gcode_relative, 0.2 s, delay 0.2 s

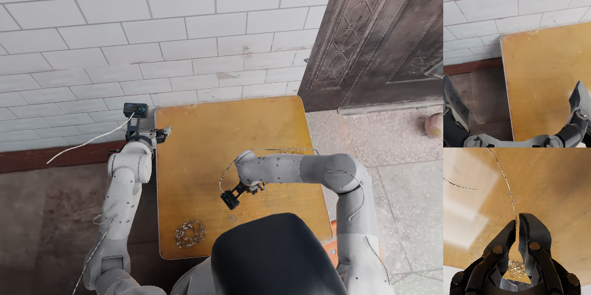R 405 -64 54, 0 0 -100, 86 51 0, 2. L 560 251 358, 81 -11 -58, -14 -99 0, 126. Camera 45 56 1300, 40 -3 -91, -10 -99 -2

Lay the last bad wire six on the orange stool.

T1 G91 G1 X-12.8 Y-26.8 Z0.7 A-0.1 B-0.1 C1.8 S0.0
T2 G91 G1 X0.0 Y0.0 Z0.0 A0.0 B0.0 C0.0 S126.2
